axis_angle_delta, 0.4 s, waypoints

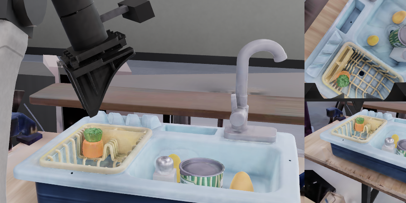R 392 43 148, 21 -30 -93, -82 -58 0, 41. Camera -256 -242 356, 93 26 -28, 27 -96 0

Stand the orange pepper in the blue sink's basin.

position: 2.1 2.1 -0.6; rotation: -0.25 0.31 0.92 2.6
